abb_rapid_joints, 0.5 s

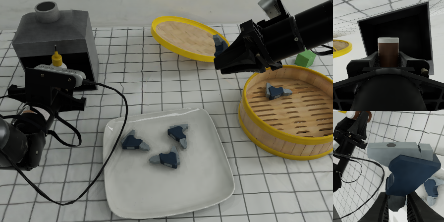R joints 10 113 -89 62 61 -30, 421 -40 182, 15 82 -56, 33 -57 -75, 15. L joints -1 119 -47 4 -58 9, 503 287 87, 98 -6 -18, 10 98 20, 35. Camera -4 67 527, 68 -1 -74, -3 -100 -1
T_ROB_R: MoveAbsJ [9.9,113.2,-89.3,62.4,61.3,-30.5], vmax, fine, tool0;
T_ROB_R: g_MoveTo 15.2;
T_ROB_L: MoveAbsJ [-1.4,118.8,-46.6,4.5,-58.4,9.2], vmax, fine, tool0;
T_ROB_L: g_MoveTo 34.8;

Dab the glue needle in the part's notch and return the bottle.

T_ROB_R: MoveAbsJ [21.5,119.9,-87.1,88.2,60.5,-0.2], vmax, fine, tool0;
T_ROB_R: g_MoveTo 0.0;
T_ROB_L: MoveAbsJ [-1.3,110.3,-46.9,19.8,-59.1,46.2], vmax, fine, tool0;
T_ROB_L: g_MoveTo 17.6;
